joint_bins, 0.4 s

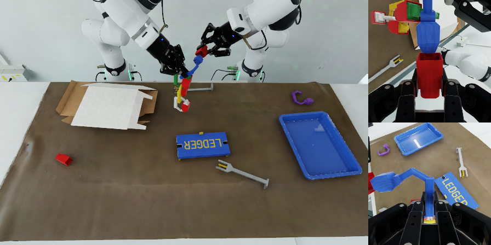R joints -20 -29 43 -126 65 123 -66, 434 -17 332, 20 68 -70, 91 -40 -13, 14. L joints -23 -26 -8 -125 -49 104 4, 331 52 355, -19 -69 -70, -24 -66 71, 31. Camera 1041 -46 876, -58 3 -82, 2 100 2

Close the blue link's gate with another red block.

128 128 128 128 128 128 128 1 128 128 128 128 128 128 128 0
